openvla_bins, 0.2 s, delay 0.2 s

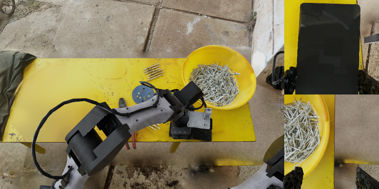R 430 -44 775, -19 0 98, 98 9 19, 61. L 166 121 866, 44 45 78, -15 89 -43, 69. Camera 854, 0 -42 -91

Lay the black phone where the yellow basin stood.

128 128 128 128 128 128 169 116 119 113 126 119 114 74
